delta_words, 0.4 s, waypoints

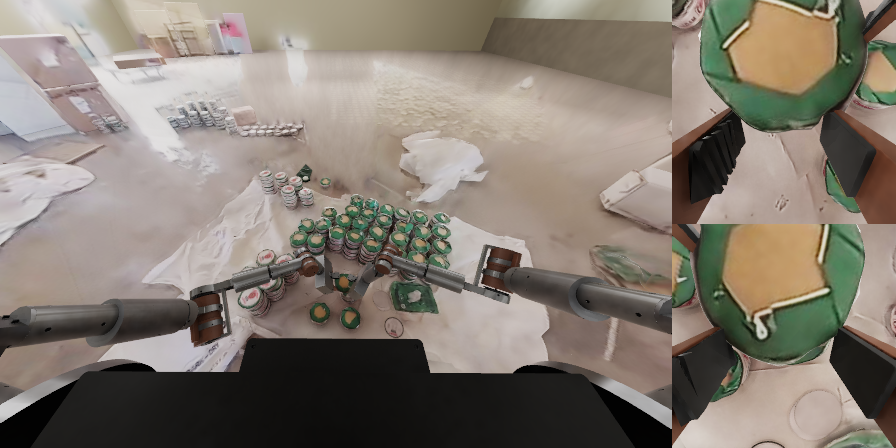R 86 848 366, -28 94 17, 51 0 86, 65. L -5 853 386, 41 91 3, 8 -1 -100, 52. Base. Camera 964, 0 75 67, 100 -1 0

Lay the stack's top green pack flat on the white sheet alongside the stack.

R right 0 tipaway 0 close 14 L tipaway 0 close 1 B508518500
